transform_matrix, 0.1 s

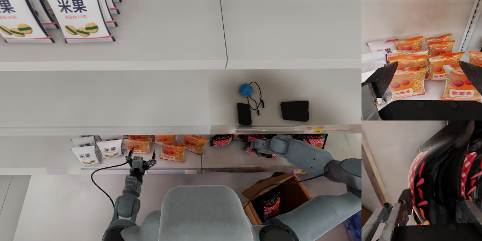R 470 -392 58, 28 6 -96, 95 -16 27, 47. L 416 222 232, 95 -13 -30, -14 -99 -3, 101. Camera 22 37 1323, 45 0 -89, -1 -100 -1
right matrix: 0.132 0.950 0.284 0.470 0.986 -0.155 0.061 -0.392 0.102 0.272 -0.957 0.058; gripper: 0.047
left matrix: 0.290 -0.141 0.947 0.416 -0.071 -0.990 -0.125 0.222 0.954 -0.031 -0.297 0.232; gripper: 0.101

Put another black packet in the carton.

right matrix: 0.132 0.949 0.286 0.469 0.986 -0.156 0.061 -0.392 0.103 0.274 -0.956 0.067; gripper: 0.040
